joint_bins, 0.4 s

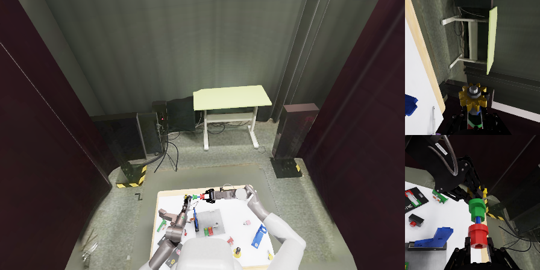R joints 43 41 -54 -85 17 -3 48, 484 -17 287, 21 86 -46, 92 -1 40, 25. L joints -2 25 35 -122 -107 -30 40, 475 79 292, 90 -25 -36, 37 0 93, 20. Camera -55 -9 1386, 71 -2 -71, -6 -100 -3

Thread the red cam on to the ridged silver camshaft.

128 126 128 128 127 129 127 0 128 128 128 128 128 128 128 0
